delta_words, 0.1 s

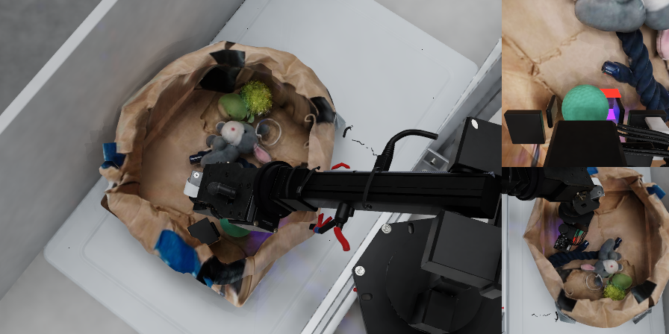R -15 759 168, -1 100 1, 88 0 48, 56. Camera 779, 0 96 29, 100 0 0

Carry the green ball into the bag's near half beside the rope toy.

R right 1 up 22 tipaway 0 open 1
